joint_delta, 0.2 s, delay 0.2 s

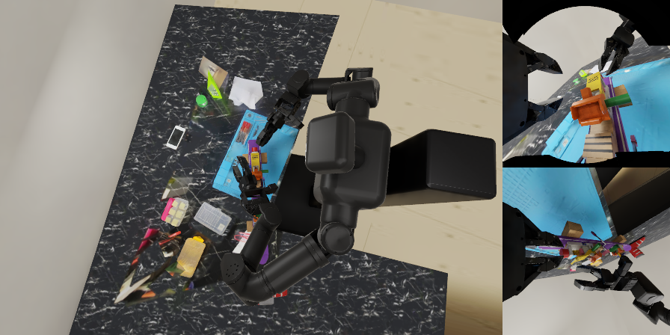R joints 28 -35 -7 -100 48 -58 17, 277 -136 101, 40 84 -36, 49 13 86, 23. L joints 95 136 35 -130 -58 49 -3, 358 -11 145, 54 -73 -42, 19 59 -79, 65. Camera 245 211 1259, 4 -19 -98, -98 -21 0

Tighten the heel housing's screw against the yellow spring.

R470515525517526500489501 L500500500500500500500501
